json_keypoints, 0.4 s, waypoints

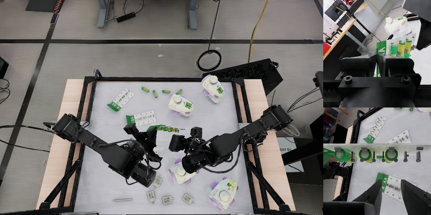R -64 -48 240, 52 60 -60, 10 -75 -66, 20. L -49 40 313, 81 -52 -26, -56 -55 -62, 1. Camera -287 16 1031, 42 0 -91, 1 -100 1
{"right": {"points": [-127.2, -120.3, 312.5, -66.3, -33.3, 253.2, -62.4, -63.4, 226.7]}, "left": {"points": [-145.8, 102.5, 344.7, -54.6, 33.7, 306.4, -42.6, 45.4, 319.8]}}

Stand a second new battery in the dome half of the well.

{"right": {"points": [-97.3, -120.0, 315.2, -36.3, -33.5, 255.5, -32.8, -62.2, 230.0]}, "left": {"points": [-145.8, 102.4, 344.7, -54.2, 34.0, 306.9, -43.0, 45.0, 319.4]}}
